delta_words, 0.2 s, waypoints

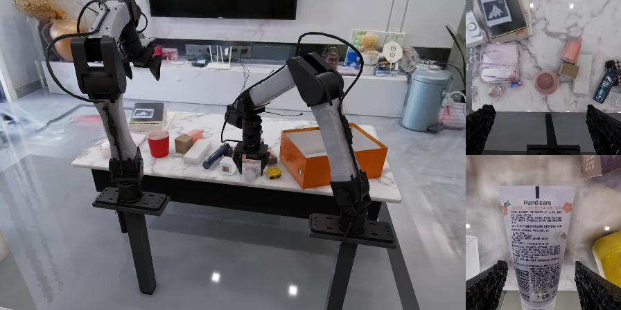R 59 584 934, 1 100 -1, 98 -2 -20, 69. L -291 297 1063, 8 90 43, 98 1 -20, 94. Camera 602, 0 49 87, 100 0 0

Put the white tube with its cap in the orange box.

R left 2 up 1 away 2 tipaway 0 close 41
